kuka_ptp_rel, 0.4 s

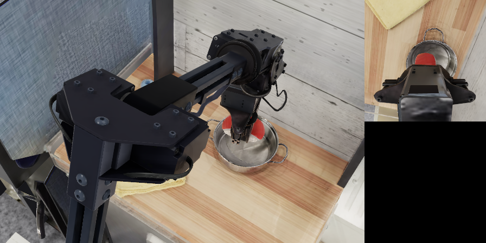R joints 0 24 3 2 63 -106, 361 -2 76, -1 0 -100, 98 22 -1, 29. Camera -2 -129 621, 48 31 -82, 54 -84 0

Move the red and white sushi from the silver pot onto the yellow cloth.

PTP_REL {A1 0.02, A2 0.06, A3 -0.24, A4 -0.02, A5 0.18, A6 0.08}
GRIP(26.1)
